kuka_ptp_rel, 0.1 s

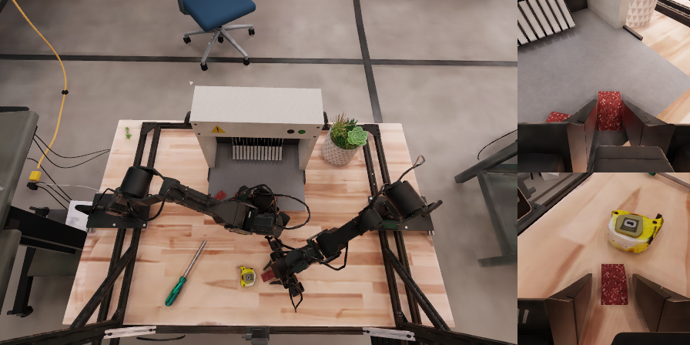R joints 28 120 49 30 2 2, -211 -35 10, -32 70 -65, 91 41 0, 42. L joints -11 124 84 -23 -44 -54, 24 -38 80, 62 -45 -64, -59 -81 0, 26. Camera -257 7 932, 41 0 -91, 1 -100 1

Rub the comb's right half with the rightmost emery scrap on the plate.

R: PTP_REL {A1 -0.12, A2 -1.80, A3 0.14, A4 -2.08, A5 -0.12, A6 -0.06}
R: GRIP(42.8)
L: PTP_REL {A1 0.01, A2 -0.43, A3 0.87, A4 -1.66, A5 0.02, A6 -0.06}
L: GRIP(0.0)
